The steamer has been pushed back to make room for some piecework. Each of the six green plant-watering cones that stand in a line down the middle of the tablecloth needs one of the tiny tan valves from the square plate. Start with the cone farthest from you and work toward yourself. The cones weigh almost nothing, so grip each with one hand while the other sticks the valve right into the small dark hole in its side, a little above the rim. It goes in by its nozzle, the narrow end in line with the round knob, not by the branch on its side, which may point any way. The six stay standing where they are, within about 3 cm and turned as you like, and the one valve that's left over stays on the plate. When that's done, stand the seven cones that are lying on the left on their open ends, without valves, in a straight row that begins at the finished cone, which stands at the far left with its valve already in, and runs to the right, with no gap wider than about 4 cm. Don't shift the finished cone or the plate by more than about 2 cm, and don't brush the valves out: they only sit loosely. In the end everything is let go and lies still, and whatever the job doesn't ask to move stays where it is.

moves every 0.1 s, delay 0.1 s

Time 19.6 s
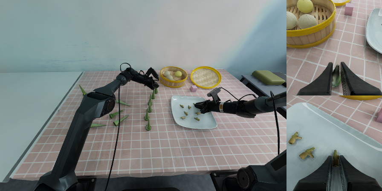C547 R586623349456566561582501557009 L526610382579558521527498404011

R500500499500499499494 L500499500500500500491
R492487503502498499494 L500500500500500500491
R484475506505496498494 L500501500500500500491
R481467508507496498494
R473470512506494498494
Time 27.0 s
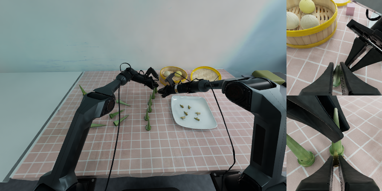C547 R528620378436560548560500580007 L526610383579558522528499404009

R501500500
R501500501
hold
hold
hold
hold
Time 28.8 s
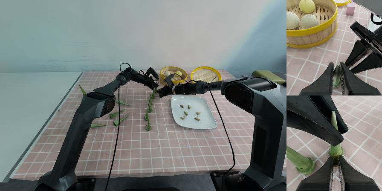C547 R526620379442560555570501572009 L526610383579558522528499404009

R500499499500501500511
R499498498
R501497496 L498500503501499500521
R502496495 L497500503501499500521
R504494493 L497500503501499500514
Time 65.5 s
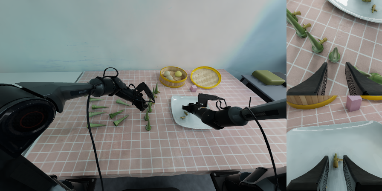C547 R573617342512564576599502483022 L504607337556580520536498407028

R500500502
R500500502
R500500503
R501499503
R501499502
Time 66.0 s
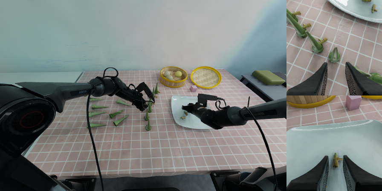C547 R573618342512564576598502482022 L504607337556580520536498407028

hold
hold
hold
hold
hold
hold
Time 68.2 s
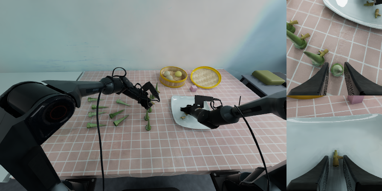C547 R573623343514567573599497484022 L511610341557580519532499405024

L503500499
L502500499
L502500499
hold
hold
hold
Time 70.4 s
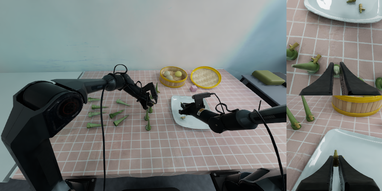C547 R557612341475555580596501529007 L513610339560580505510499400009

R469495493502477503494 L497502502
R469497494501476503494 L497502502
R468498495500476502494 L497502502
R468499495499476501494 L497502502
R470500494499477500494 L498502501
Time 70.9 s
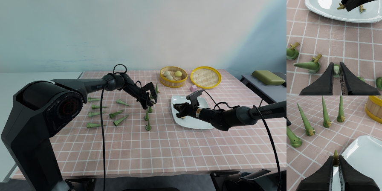C547 R545612338449553567581503559007 L513610340560580506510499401009

R472501494499477500494 L499502500
R473502494499477499494 L499502499
R474503494498477498494 L499502499
R475504494498477496494 L499502499
R476505494499477496494
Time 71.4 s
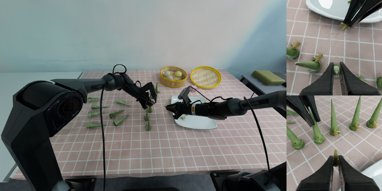C547 R533613336431556546557503582007 L512610340560580506511499401009

R477507495499479495494
R479507495499482496494
R482506497499485497494
R488504497499490498494
R490504498500493499494
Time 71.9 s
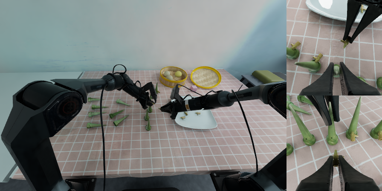C547 R526616335425561527535501594007 L512610340560579506511499401009

R491504499500494499494
R491504500500494499494
R491504501500495499494
R490504500499495499494
R491503500499496500494
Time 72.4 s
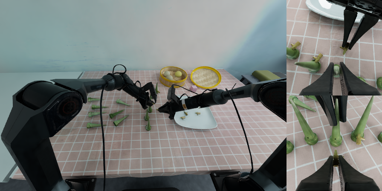C547 R523618336425563521527500596007 L512610340560579506511499401009

R494501500
R497500500
R498499500
R498499500
R498499500
R498499500
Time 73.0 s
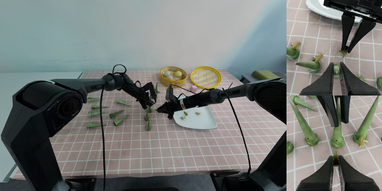C547 R522619336425563518524501597007 L512610340560579506511499401009

hold
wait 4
R496500500
R492501501
R491501502
R492501504
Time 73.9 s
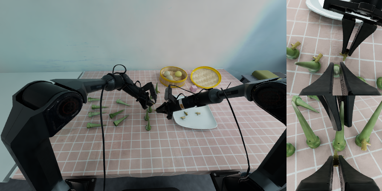C547 R519619335424563517522501597007 L512610340560579506511500401009

R496501505
R497501506
R497501507500503499494
R497501507500503499494
R498501507500503499494
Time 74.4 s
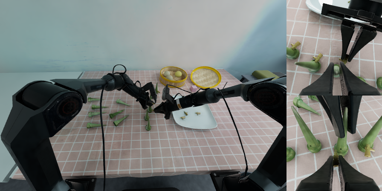C547 R516619335424563516521501598007 L512610340560579506511500401009

R500502506
R501502506
R501501505
R501501505
R502501504
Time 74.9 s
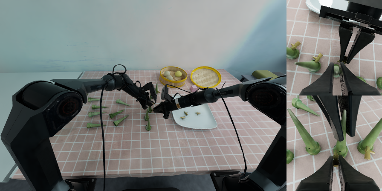C547 R515619336424563516521502598007 L512610340560579506511499401009

R502501504
R502501504
R501500502
R501500502
R501500502
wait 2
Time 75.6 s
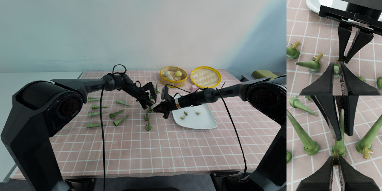C547 R516619337424563517523501597007 L512610340560579506511500401009

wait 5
R499500500
hold
R499500501
hold
R499500501
R499500502
R499500502
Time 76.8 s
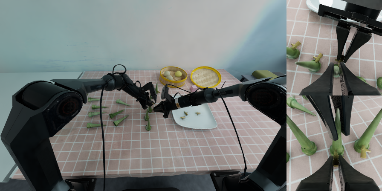C547 R516619338425564518525501597007 L512610340560579506511500401009

R498500501
hold
hold
hold
hold
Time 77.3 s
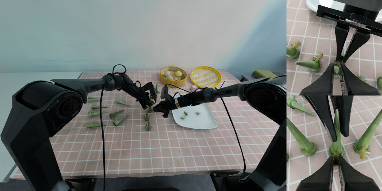C547 R515619338425563518524501597007 L512610340560579506511500401009

hold
hold
R498500499500505500494
R497500498500510500494
R497500499500513500494
R497500499501512499494
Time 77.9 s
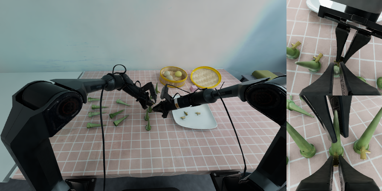C547 R515619338425563521529502596007 L512610340560579506511500401009

R497500500501507499494
R497500501501504499494
hold
hold
hold
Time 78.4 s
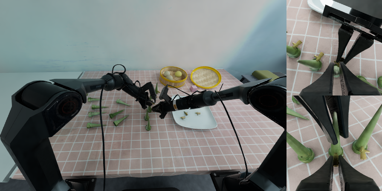C547 R514619338428563527537502593007 L512610341560580507511500401009

hold
hold
hold
hold
hold
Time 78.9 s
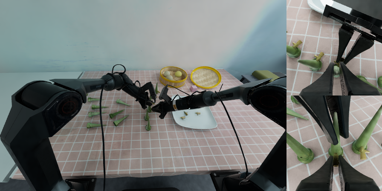C547 R514619338428564528537501593007 L511610341560580507511500401009

hold
R500500499500499500517
R500500499500499500517
R501500499500500500511
R502499500
R504498499 L501500500499501500522
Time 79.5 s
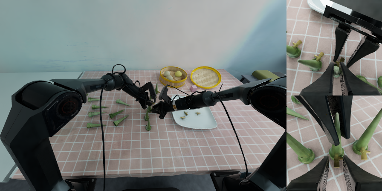C547 R513619338428564528537501593022 L511610341560580507511500401009

R506497498 L501500500500501500522
R508495497 L501498500500500499514
R510494496 L501490504502500498500
R520491494500504501500 L490478505504497498500
R528488491499509503500 L478469503505494497500
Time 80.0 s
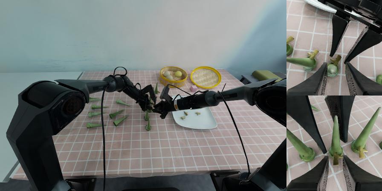C547 R516618337429563529538500593022 L511613338559581503510496401029

R531487491500511503500 L471466501506492497500
R530488495501513504500 L476462500508493497500
R529490497501514504500 L485457500510494496500
R529491499501514504500 L491453501512495495500
R529493499501515503500 L492452500513496494500
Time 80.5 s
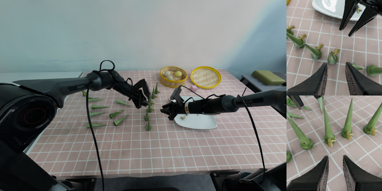C547 R528613334433561541553501585022 L504600336561578513516504401029

R530494499502515503500 L493451499513496494500
R530496499502515502500 L493452499513496494500
R535497499502517502500 L488462490511493494500
R540497499502519502500 L483473481509491494500
R539499499501519501500 L484499483502492497500
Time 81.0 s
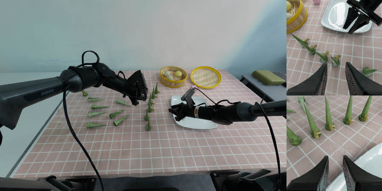C547 R540612333442559556570501572022 L501583331565572525520517403029

R536500499501517500500 L487518490497494500500
R532500499501515500500 L490530495493495502500
R532503499501515499500 L492533498492495503500
R529504499500514499500 L493533500492495503500
R526504499500512499500 L494529501493496502500
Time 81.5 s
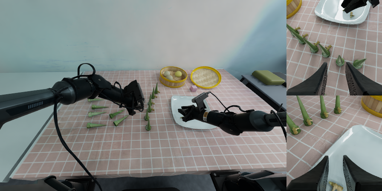C547 R554612332456558568584500554022 L497593324562575523523510403029

R522504499500510499500 L496524502494496501500
R516503499500507499500 L497515504496496500500
R512504499499506499500 L499512505498497500500
R510506499499505499500 L501510506499498501500
R510507499498505499500 L501509506
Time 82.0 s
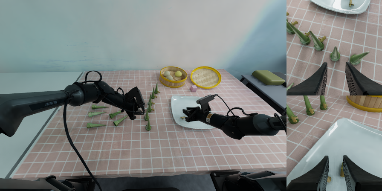C547 R561613332465559573590499544022 L497602323560578517525502403029

R508508499498504499500 L502508506499498500500
R507509498497504499500 L503507505
R507511497497504498500 L504507505499499500500
R507511497497504498500 L504506505
R506510497497503499500 L504504505
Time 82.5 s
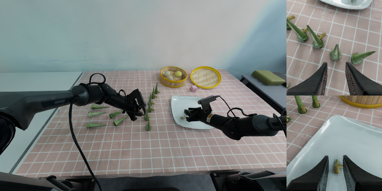C547 R564615333471560574592498538022 L497606323558580515526499403029

R504508498 L503500506
R502506497 L502498506
R501505498 L501497506
R501504498 L501497506
R501504498 L501498505
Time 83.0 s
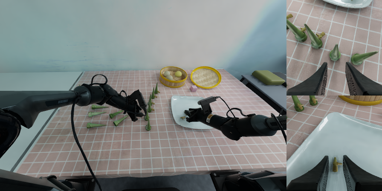C547 R564616332472561574593498537022 L498607323558580515526499403029

R500504498 L501498504
R500503498 L501498503
R500502499 L501499502
hold
hold
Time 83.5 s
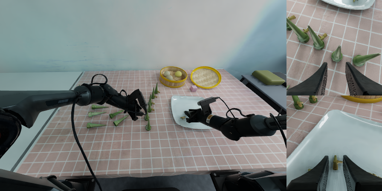C547 R565617332472562573593498537022 L498607325559579516527500404029

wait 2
R500505500498500500500 L507503501499503500500
R500509500497500499500 L512505502499505500500
R500509500496500499500 L514506501499505500500
R500507501 L513505499499505500495
R500505503498501500500 L512505498499504500495
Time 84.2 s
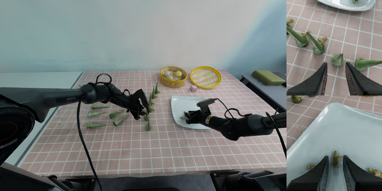C547 R565620331473566570593499536022 L501608326559580515524500403028

R499503504 L510504498499504500500
R499501505 L509503498499504500500
R499500505 L507502498
R499499505 L507501498
R499500505 L507500498
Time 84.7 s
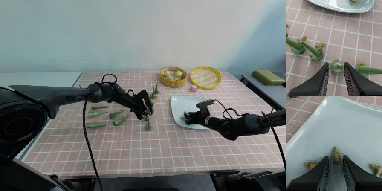C547 R565623330474568569594500535022 L505610327559580512520500402025

R499500505 L506500498
R499500504 L503500498
R499500503 L501501498
R500500502 L500501498
R500500502 L500501498
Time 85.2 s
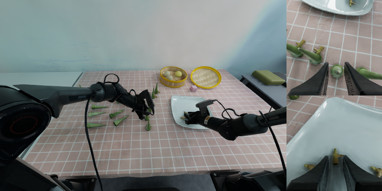C547 R565623331474567570594500535022 L507610327560579512519500402025

R500500502 L500500498
R500500502 L500500498
L500501498
hold
hold
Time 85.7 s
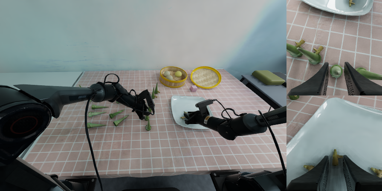C547 R565623331474566570593500536022 L507610326560580511519499402025

hold
R500499500499500500478 L499500499500500500475
R500499500499500500478 L500500499500500500475
R500500500499500500491 L499500500500500500490
R500500499499500500494 L499500500500500500492
R492486497504495501494 L499501500500500500492
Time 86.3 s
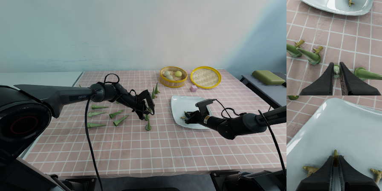C547 R565623332474567570593499536007 L507610326560580511519499402009

R484473496508490502494 L499502500500500500492
R482470496509489503494 L499502500
R473475493508485503494 L499502500
R466480490506481503494 L499502500
R473486492505484502494 L499502500
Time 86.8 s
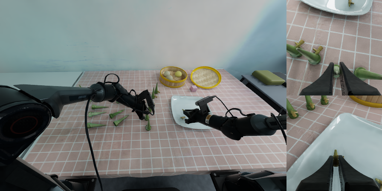C547 R559616330463561570588499547007 L507610326560580511519500402009

R468486493504482503494 L499502500
R461485494505479503494 L500502500
R454486493504475503494
R453490491503474503494
R454495490501474502494
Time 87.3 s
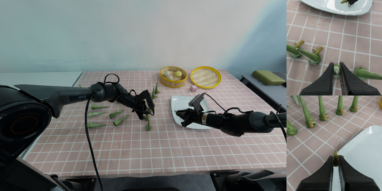C547 R545613327445559559572498570007 L507610326560579511518500402009

R455497489500474502494
R456500489499473501494
R459501489499474500494
R471500491499482501494
R475501492499485501494
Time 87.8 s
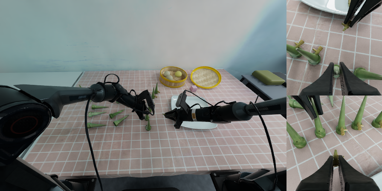C547 R529614324429561535544499590007 L507610326560579511519499402009

R476502494499486501494
R476502495500486501494
R479502495500488501494
R486499495500492502494
R488499497499494502494
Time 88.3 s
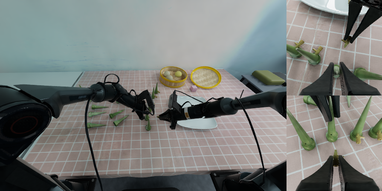C547 R522617322426563523528499596007 L507610326560579511519499402009

R489500498499495502494
R488500498499495502494
R488501498499495502494
R488500498500495502494
R489500498500495502494
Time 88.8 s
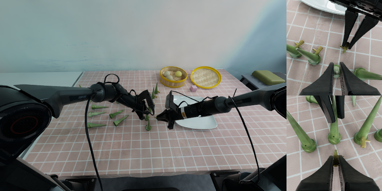C547 R519619323425564519525500597007 L507610326560579511519499402009

R491498498500496502494
R494497498500497502494
R495496498500497502493
R495496497500498503494
R495495497499498503493
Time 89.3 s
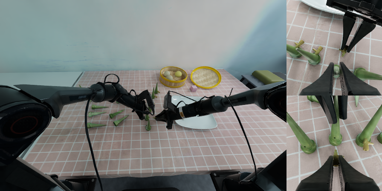C547 R518620323425564517522500598007 L507610326560579511519499402009

R496495497499498503493
R497496498
R498498499
hold
hold
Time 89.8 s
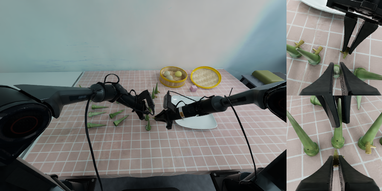C547 R516619322423563515520501598007 L507610326560579511519499402009

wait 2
R496500501
R492501502
R491501502
R491502502
R495502503
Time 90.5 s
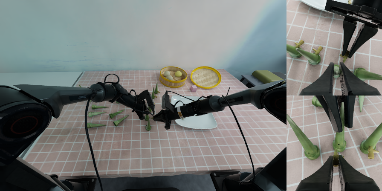C547 R514619322423562513518501598007 L507610326560579511519499402009

R496502505
R496502506500503499493
R497502507500503499494
R498502506500503499493
R499502505
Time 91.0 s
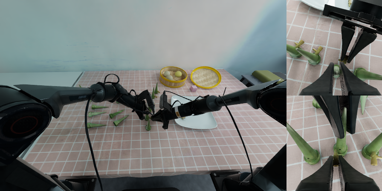C547 R511619322422562513517501599007 L507610326560579511519499402009

R500502505
R500502504
R501502504
R501501504
R502501504
R501501503
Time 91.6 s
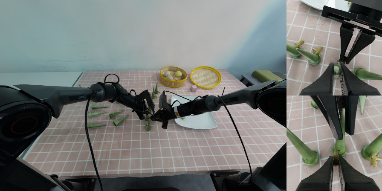C547 R511619323423562513518501598007 L507610326560579511519499402009

R501500502
hold
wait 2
R499500500
hold
R499500501
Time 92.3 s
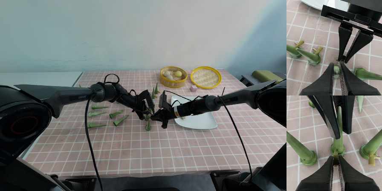C547 R511620323423563515520501598007 L507610326560579511519499402009

R500500502
R500500502
R500501502
hold
R500500502
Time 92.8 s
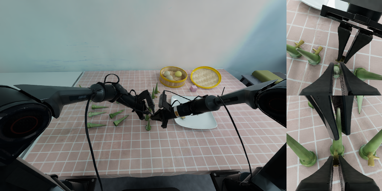C547 R511620324423563515520501598007 L507610326560579511519499402009

R500500503
R500500503
R499500503
R499500503
hold
hold
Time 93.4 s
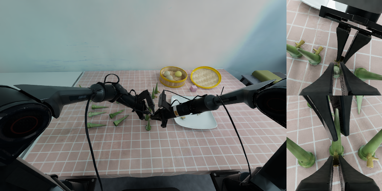C547 R511620324423563515520501598007 L507610327560579511519500402009

hold
hold
R499500499500504500493
R497500498500510500493
R497501498500512500493
R498500499501511499493
